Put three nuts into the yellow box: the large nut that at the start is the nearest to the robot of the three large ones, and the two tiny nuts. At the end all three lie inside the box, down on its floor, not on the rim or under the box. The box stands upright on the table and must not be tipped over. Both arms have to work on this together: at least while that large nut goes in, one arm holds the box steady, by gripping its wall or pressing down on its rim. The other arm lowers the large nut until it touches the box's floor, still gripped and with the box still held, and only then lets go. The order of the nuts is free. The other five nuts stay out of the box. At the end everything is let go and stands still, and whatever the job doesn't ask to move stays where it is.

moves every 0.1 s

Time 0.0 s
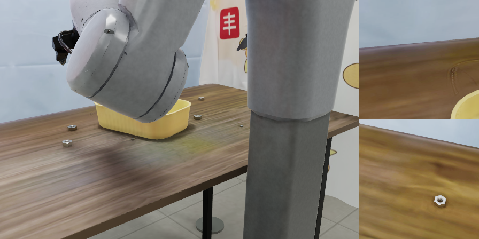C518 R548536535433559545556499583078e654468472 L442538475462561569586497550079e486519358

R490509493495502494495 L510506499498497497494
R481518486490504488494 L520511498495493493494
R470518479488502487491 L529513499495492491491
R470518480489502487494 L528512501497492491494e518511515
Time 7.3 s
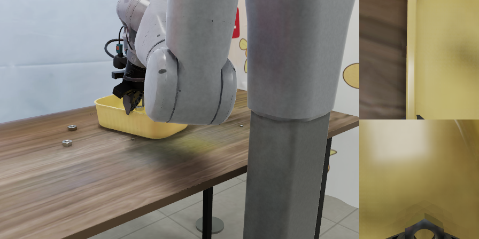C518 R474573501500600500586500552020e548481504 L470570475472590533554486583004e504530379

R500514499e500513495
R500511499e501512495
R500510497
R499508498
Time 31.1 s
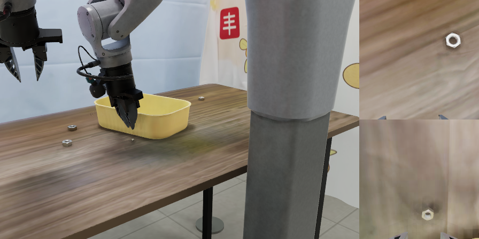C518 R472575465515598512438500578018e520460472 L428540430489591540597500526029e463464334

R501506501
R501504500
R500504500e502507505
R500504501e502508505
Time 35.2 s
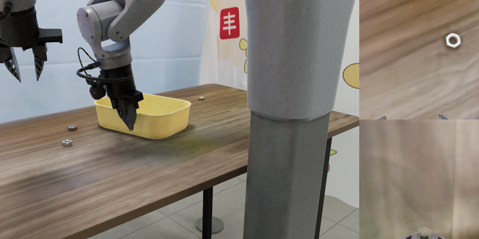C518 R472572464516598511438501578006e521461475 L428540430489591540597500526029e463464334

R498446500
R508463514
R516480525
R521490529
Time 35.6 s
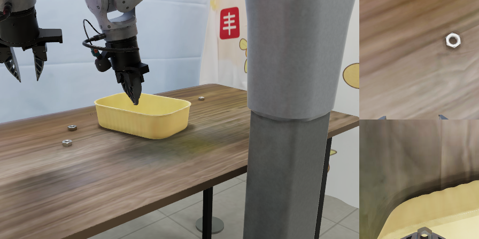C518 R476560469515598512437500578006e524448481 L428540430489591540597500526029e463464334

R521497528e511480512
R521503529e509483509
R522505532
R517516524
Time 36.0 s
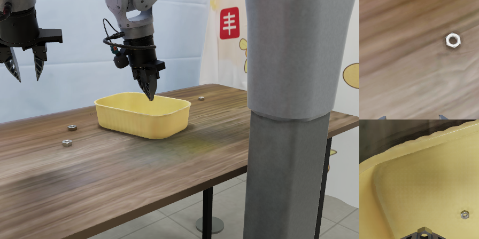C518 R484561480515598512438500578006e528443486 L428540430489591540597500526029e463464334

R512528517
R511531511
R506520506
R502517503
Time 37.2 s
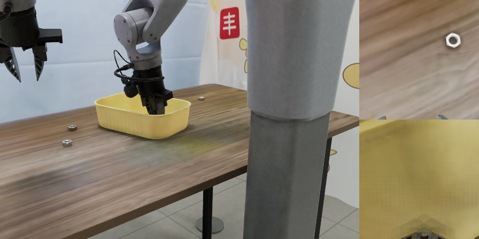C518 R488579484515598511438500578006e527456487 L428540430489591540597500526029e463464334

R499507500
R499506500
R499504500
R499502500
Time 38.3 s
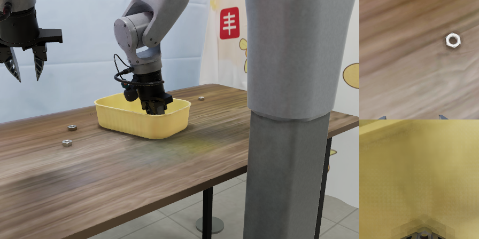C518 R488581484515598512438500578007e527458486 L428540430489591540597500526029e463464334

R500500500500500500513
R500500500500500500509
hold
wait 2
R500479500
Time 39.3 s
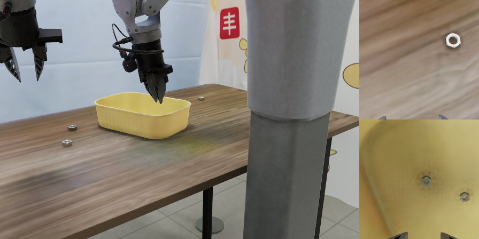C518 R488561484515598512438501578018e530441487 L428540430489591540597500526029e463464334

R499445501
R499466501
R499487501e502488495
R502499499e499497496
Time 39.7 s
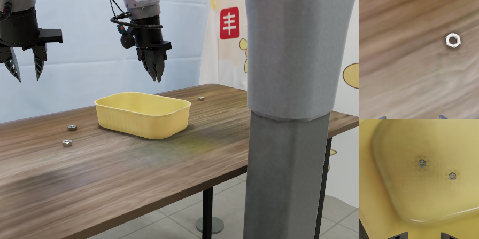C518 R487550484514598512438500578018e533432486 L428540430489591540597500526029e463464334

hold
hold
hold
hold
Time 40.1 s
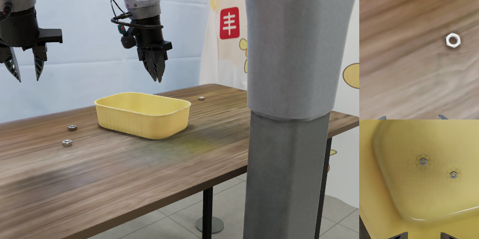C518 R488550484515598512438500578018e533432486 L428540430489591540597500526029e463464334

hold
hold
hold
hold
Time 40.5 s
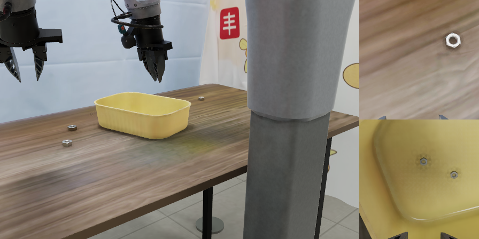C518 R488550484515598512438500578018e533432486 L428540430489591540597500526029e463464334

hold
hold
hold
hold
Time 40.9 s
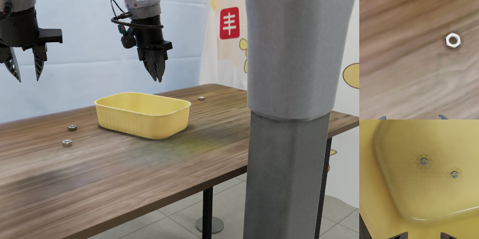C518 R488550484515598512438500578018e533432486 L428540430489591540597500526029e463464334

hold
hold
hold
hold
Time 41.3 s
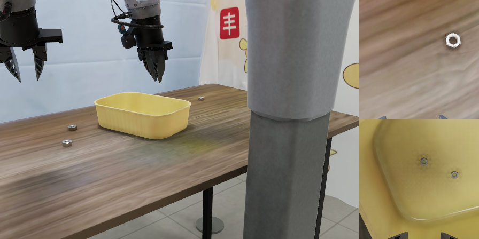C518 R488550484515598512438500578018e533432486 L428540430489591540597500526029e463464334

done
